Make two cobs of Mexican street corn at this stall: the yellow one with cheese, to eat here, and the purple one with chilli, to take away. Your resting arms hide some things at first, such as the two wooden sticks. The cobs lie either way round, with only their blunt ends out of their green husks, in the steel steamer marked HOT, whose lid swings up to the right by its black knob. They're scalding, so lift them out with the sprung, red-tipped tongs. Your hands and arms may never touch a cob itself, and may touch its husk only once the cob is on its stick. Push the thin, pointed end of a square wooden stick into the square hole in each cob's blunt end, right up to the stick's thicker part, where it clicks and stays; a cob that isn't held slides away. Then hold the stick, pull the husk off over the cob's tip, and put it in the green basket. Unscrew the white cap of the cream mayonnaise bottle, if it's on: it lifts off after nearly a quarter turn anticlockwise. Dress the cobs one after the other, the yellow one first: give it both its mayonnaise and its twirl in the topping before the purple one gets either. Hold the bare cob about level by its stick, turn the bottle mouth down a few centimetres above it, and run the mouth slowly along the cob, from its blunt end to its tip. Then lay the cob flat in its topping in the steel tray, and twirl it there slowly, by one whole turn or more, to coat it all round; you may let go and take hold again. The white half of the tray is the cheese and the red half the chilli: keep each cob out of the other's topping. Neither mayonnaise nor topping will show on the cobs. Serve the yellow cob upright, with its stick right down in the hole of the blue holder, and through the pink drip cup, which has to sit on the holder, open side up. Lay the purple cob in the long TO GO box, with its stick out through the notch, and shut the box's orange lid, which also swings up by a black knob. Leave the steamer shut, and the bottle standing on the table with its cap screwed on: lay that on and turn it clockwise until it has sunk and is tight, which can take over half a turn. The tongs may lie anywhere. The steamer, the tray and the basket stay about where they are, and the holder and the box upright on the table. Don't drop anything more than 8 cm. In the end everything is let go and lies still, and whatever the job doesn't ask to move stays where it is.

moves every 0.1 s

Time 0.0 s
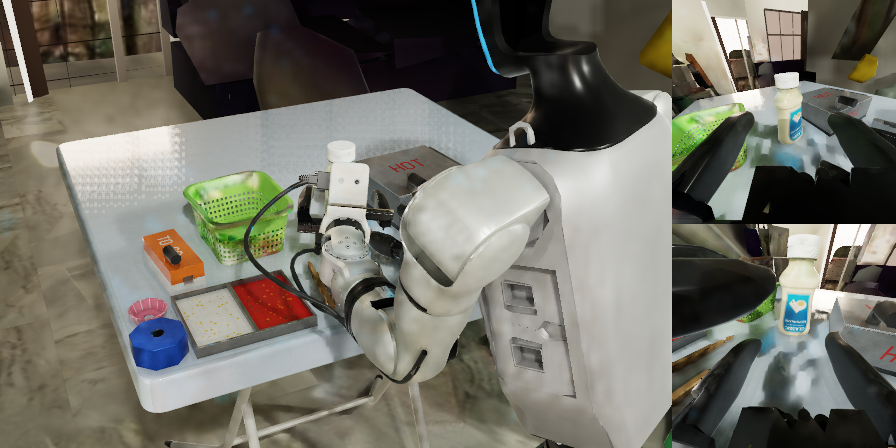C529 R516638488426514565566498575078e582622426 L502622486500499600600509500077e516618397

R502485499499505500461 L487501492497496498488
R504470499499511499461 L474502485494492497488
R504464498499513499475 L468502482493490496493
R513473505499513499489 L466500482493490495486
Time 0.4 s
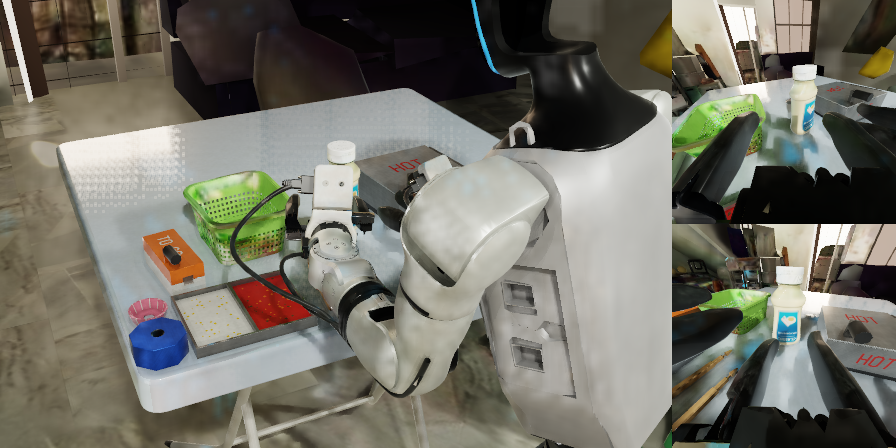C529 R518630488434515574574499567039e581621423 L495623482492506600600507507064e516619394

R524484511499513499494 L464502480492489495487
R527490514499512499500 L467502481493490495492
R531494517498512499500 L468502481493490495486
R533497519498513500500 L467502481493490495487
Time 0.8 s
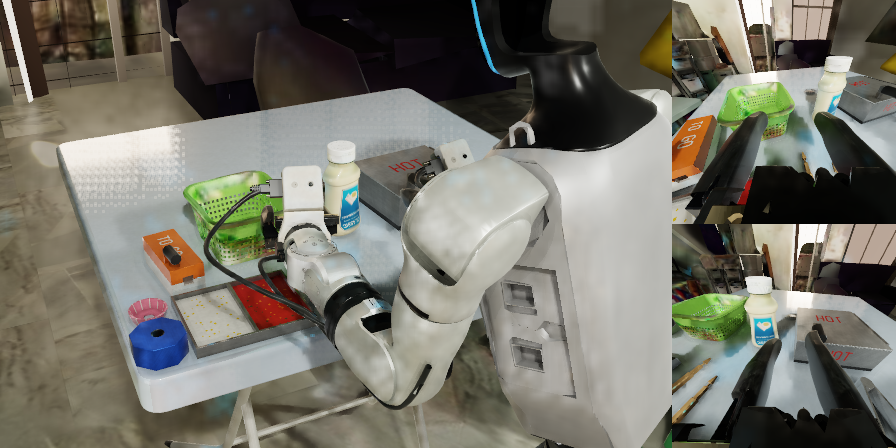C529 R527627493446517582583498555035e581621421 L484624475481515597598504518046e514620391

R537499520498513500500 L466503480492490495492
R524499513499509500500 L464503479492489495490
R512499506499504500500 L463502478492488495490
R503499501 L466501480493489495494
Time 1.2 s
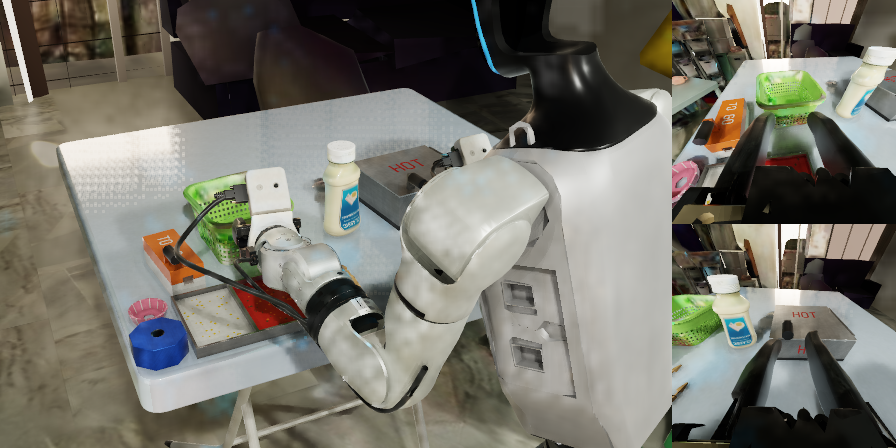C529 R535627497454519587588499547035e582621421 L472625469471526592595501530033e511619390

L464502479492489495500
L465502480492489496500
L467502480493490496500
L478501486496493497500
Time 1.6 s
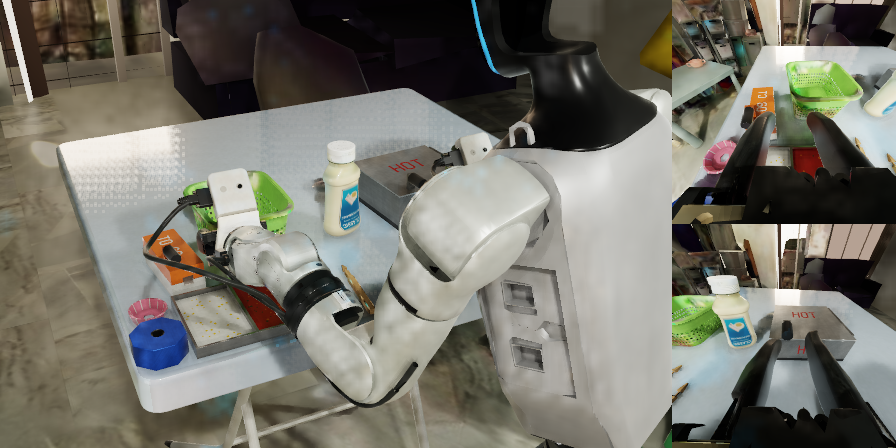C529 R535626497454519587588499547035e582621421 L462626463462535586591500541033e507618390

L481500488497494497500
L483501490497494497500
L482501489496494498500
L484501491497495498500
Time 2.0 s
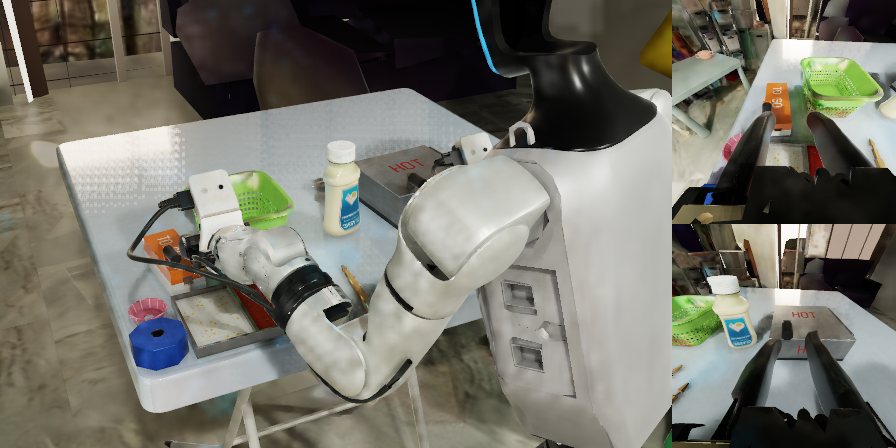C529 R535626497454519587588499547035e582621421 L457627460459539582589499545033e505617390

L486500492497496499500
L488500493498497499500
L490500493498497499500
L490500494498497498500
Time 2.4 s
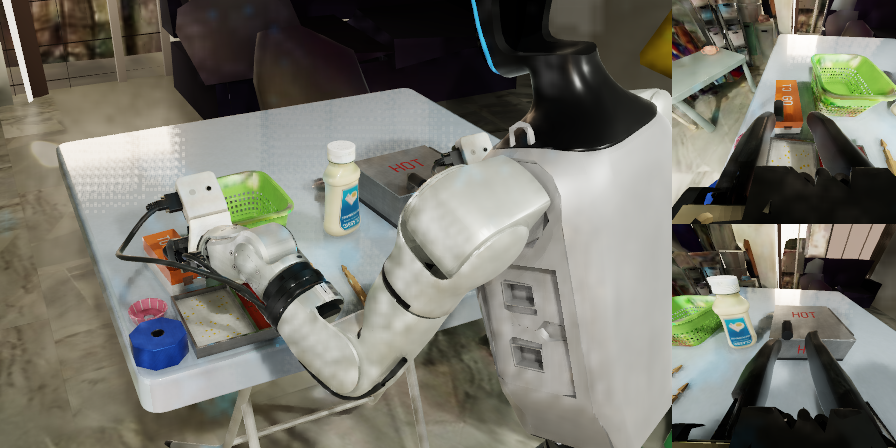C529 R535626497454519587588499547035e582621421 L453627458456542579587500549033e503616390

L490499494498497498500
L491500495499497499500
L494500496
L496499498
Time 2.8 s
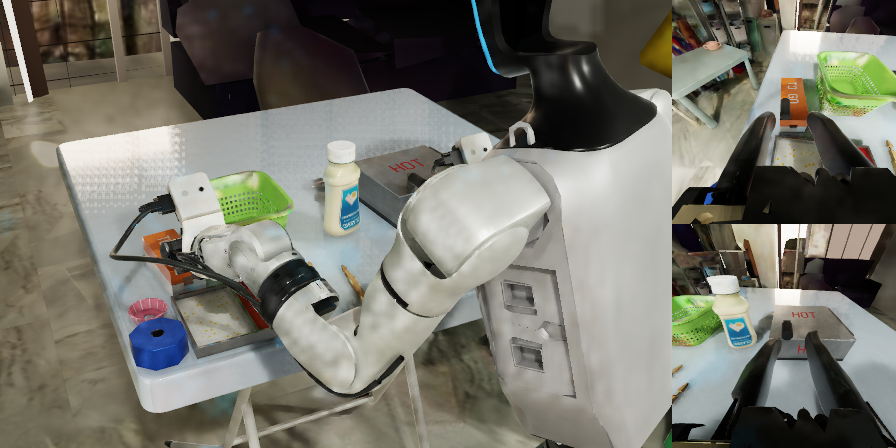C529 R535626497454519587588499547035e582621421 L452628456455544578586499550033e503615390

L497498499
L497498499
L497498499
L498498499
L498498500
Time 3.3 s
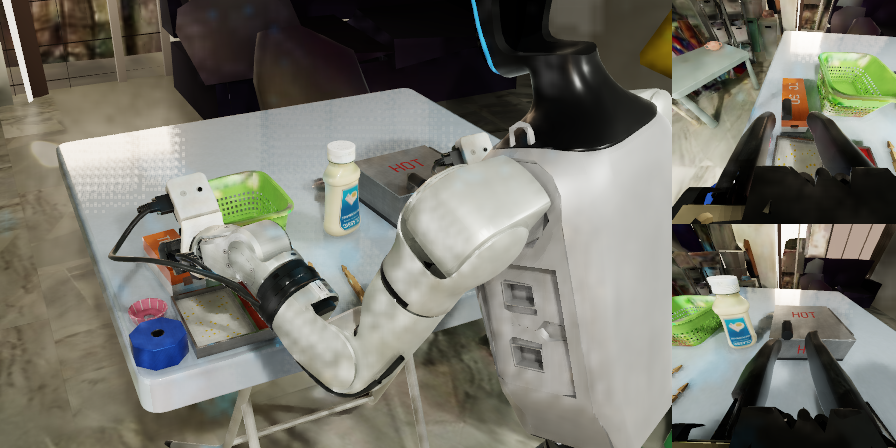C529 R535626497454519587588499547035e582621421 L451628456454544577586499551033e502615390

L499498500
hold
hold
hold
R494502509 L496508503
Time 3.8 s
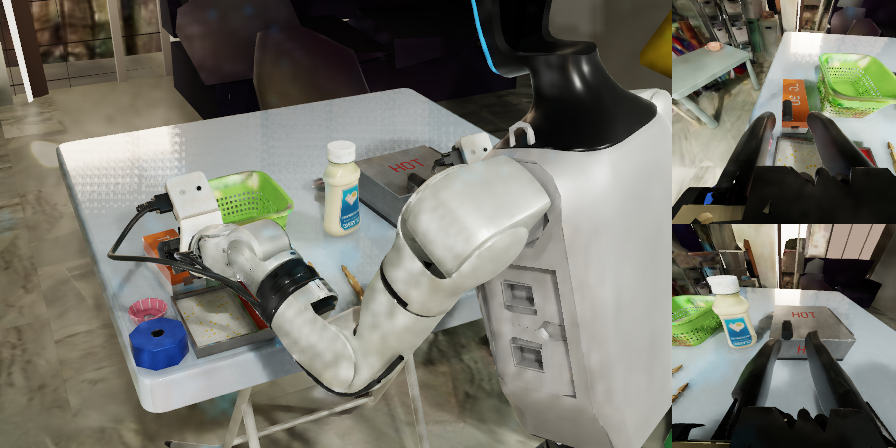C529 R535626497454519587588499547035e582621421 L451627456454544577586499551033e502615390

R488503518 L493517506499501499500
R487506522 L490520513
R490509521 L489517516
R495508514 L492512513
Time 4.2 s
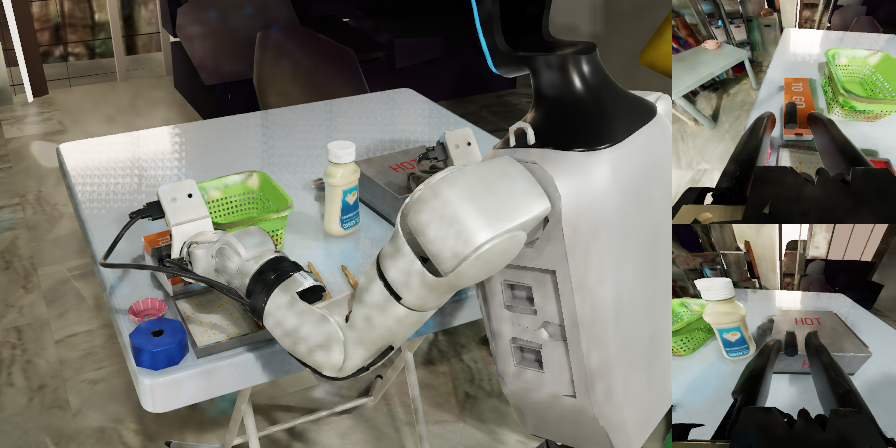C529 R530627504453518587588499548035e578622428 L447632461455544578586499550033e500613393

R497505509 L497509507
R499502504 L499505503
R498499503 L500501502
R499499502500500500476 L501500502500500501478
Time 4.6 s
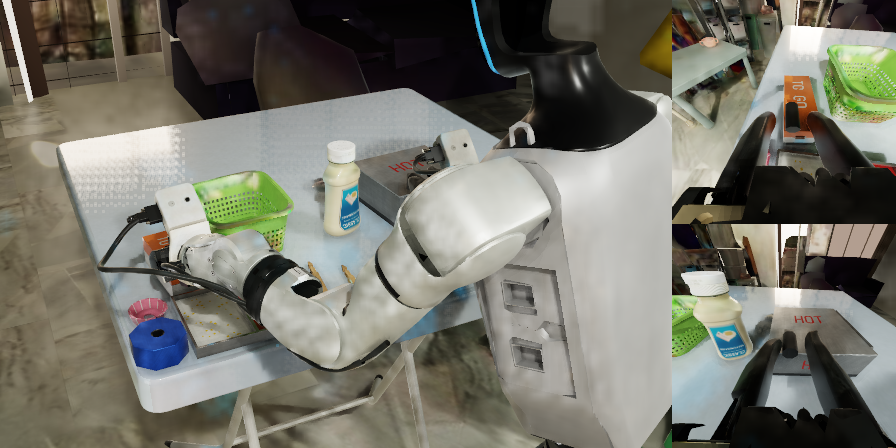C529 R530628505454519587588499547030e577623429 L447634462455545578586498551028e499612395

R499499501500500500476 L501500501500500501478
R499498501500500500487 L501500501500500501487
R499498501501500501495
R499499501501500501495
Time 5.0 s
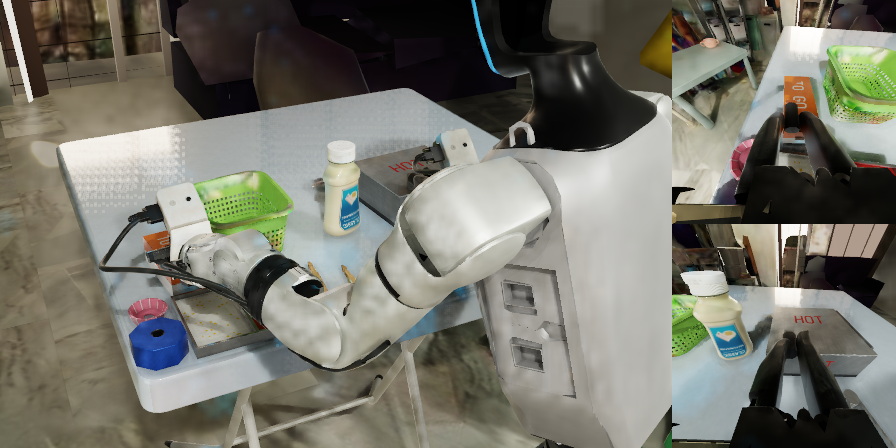C529 R530629505454520587588498547016e577623429 L447634462455544578586499551014e500612395

R499498501501500501495
R503484503498500505505 L504497503497500504507
R508470506495500509500 L509493505495500509500
R511460508494500512500 L511491507493501511500
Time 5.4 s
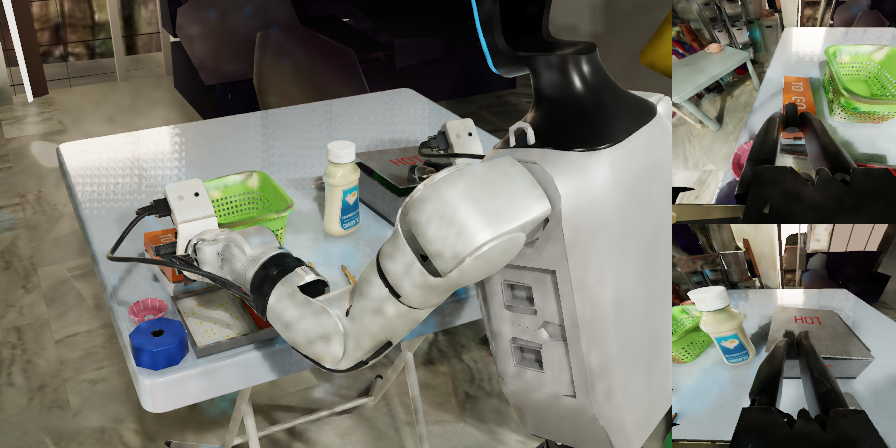C529 R531624506452521585588506548016e577623431 L448632463452544576586506551014e501613395

R518460511495501513500 L513492508493501512500
R522462513495501513500 L513494508492500512500
R524464514495501513500 L514495508492500512500
R529470516494501513500 L514498508492500512500
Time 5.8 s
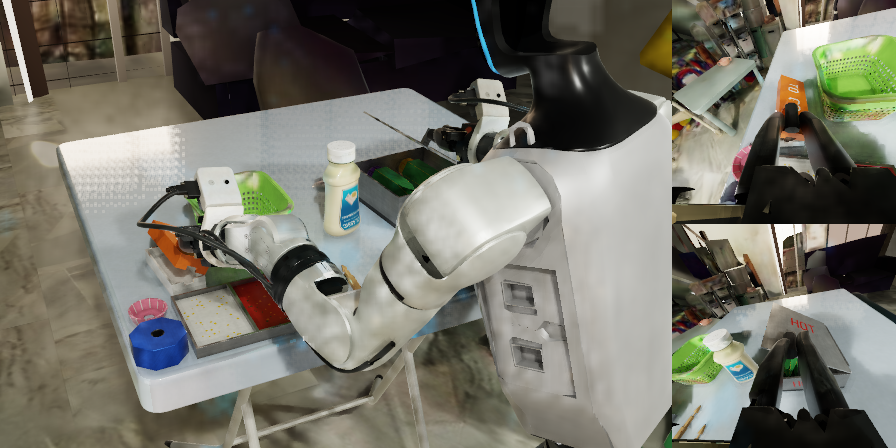C529 R536613510450520584586521546016e575622437 L452630465447543573585520549014e503613396

R532475518494501513500 L514500508492500513500
R533478518494501513500 L514501507492500513500
R535485519493500513500 L515503508492501513500
R537490520493500514500 L515505508492500512500
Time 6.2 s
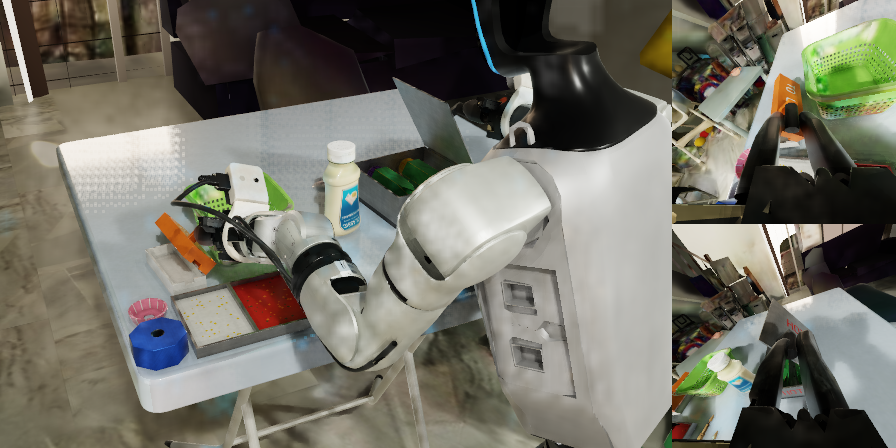C529 R547605516448518583582536544016e575620446 L457630468441541570580537547014e506614397

R537493520493500513500 L514506508492500512500
R536500519492500514500 L513509507491500512500
R536505519492500514500 L512511506491500513500
R535507519493500514500 L512512506491500513500
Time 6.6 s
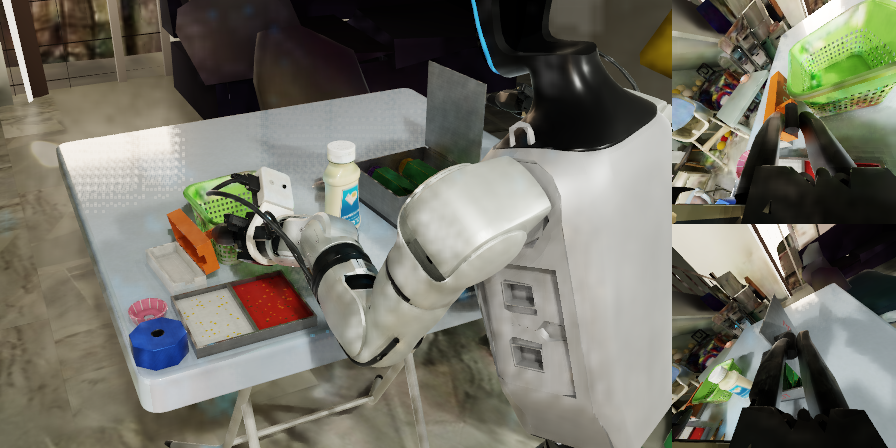C529 R561604523445517582575553539016e582616452 L462633471435537566573554542014e509614399

R534514518493500514500e525490503 L507509503494500508500
R533519518493500514500e525490502 L502505501497500504500
R531521517493501514500
R519514510495500510500
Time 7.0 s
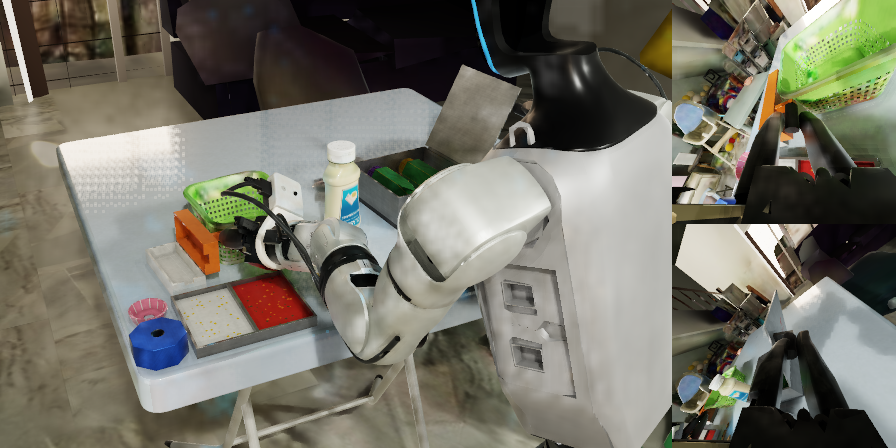C529 R571609529443515581567566535016e589613453 L463634472433536565571558540014e510614400

R509506504498500505500
R503501501 L499501499499500501514
L499500499499500501507
hold
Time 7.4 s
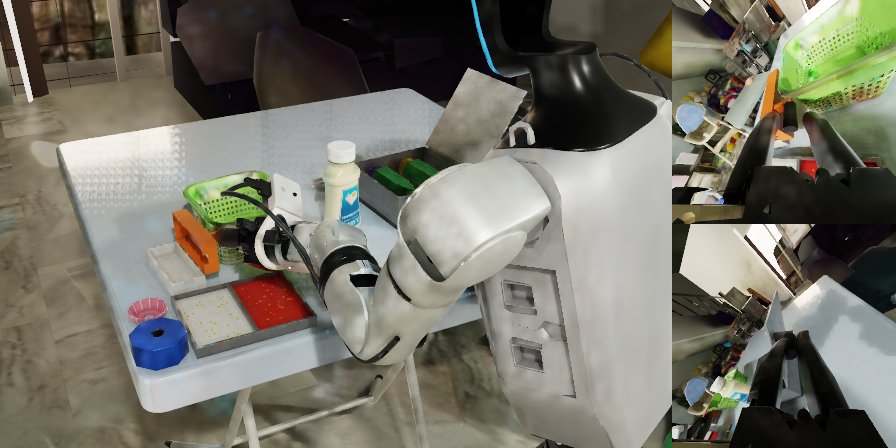C529 R573611530443514581564569533016e590612453 L463634471433536565570559540024e510614400

hold
hold
hold
hold
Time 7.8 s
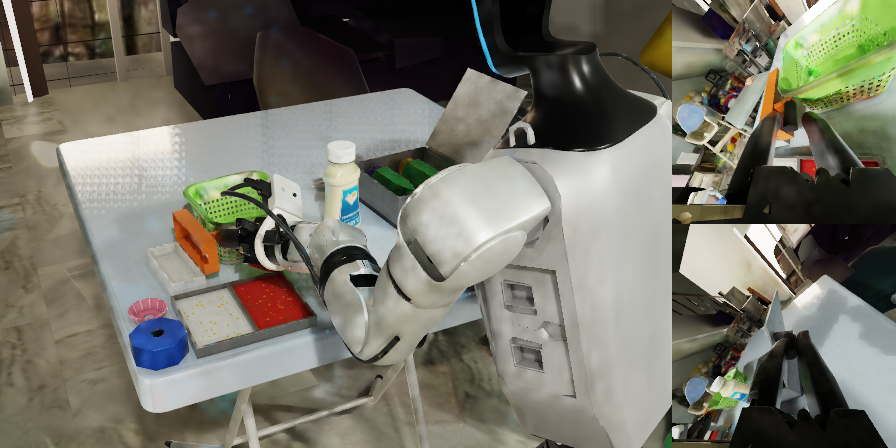C529 R573611530443514581564569533016e590612454 L463634471433536565570559540022e510615400

R500499500500500500514 L511494491
R500499500500500500512 L521489481
R500499500500500500508 L521487480
R509497488 L507488483502495496506
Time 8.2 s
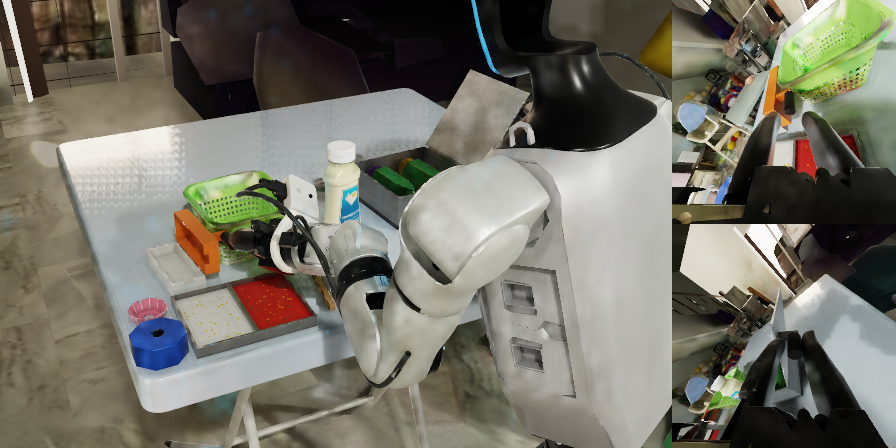C529 R573611530442514581564569533028e590612454 L468632467433536565570559539022e513618395

R518495476 L496494484502490491506
R517494475 L493499485502490490505
R505501475499497494509 L490502483502488488509
R496510474498495487509 L488502481503486486508
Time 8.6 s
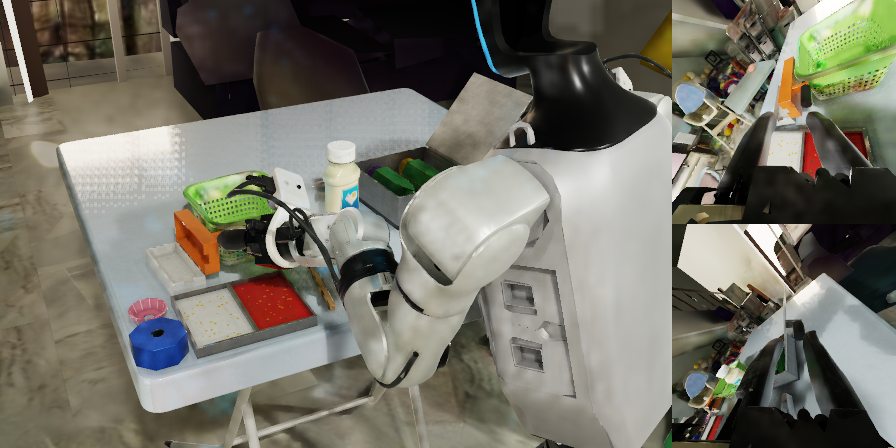C529 R578611521442518579567566534033e594613448 L465630461429541557570550551032e514618396

R491517471496494481514 L487504480503484482512
R489519471496493480509 L486504481504484482509
R489519472496493480513 L486506482504484482513
R490520473496493480509 L486507483504484482509
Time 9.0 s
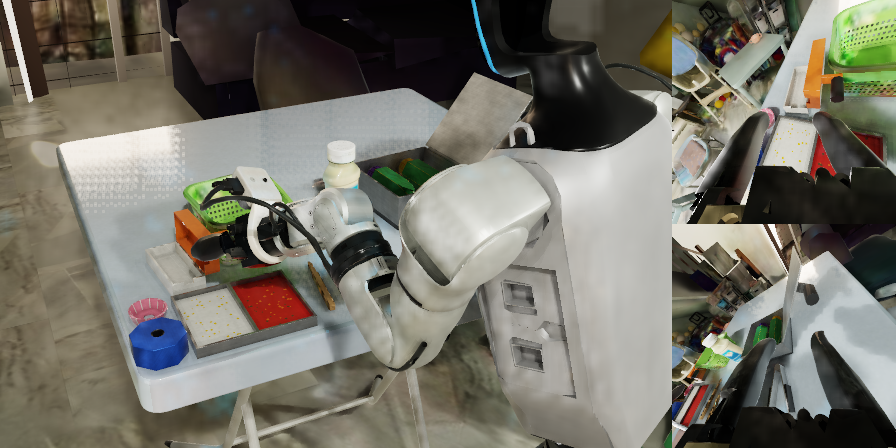C529 R574616512441532574576553538048e597614442 L460629455428551546567537564046e515616400

R490520474495494480514 L485508484503484482511
R491521474495494479510e511497485 L485510485503484482507
R491521474495494479512e511496486 L485513486503484482505
R488520474496493481508 L485513487503484482500
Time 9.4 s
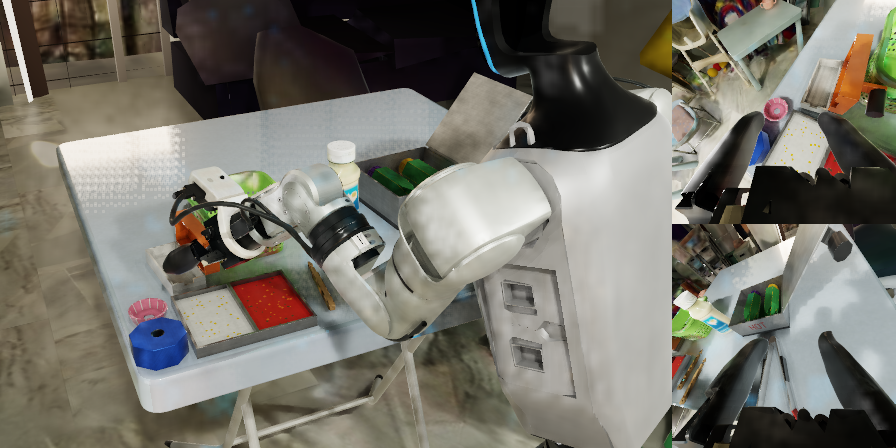C529 R570623502446553566584532543066e600613437 L453630449430564533556519581056e512611407

R487518477497493481506 L484514490503485482500
R489519477496494481500 L485515492503485482500
R495514485496497487500 L493514496502491487500
R495513487497498488500e504497500 L492512496502491488500
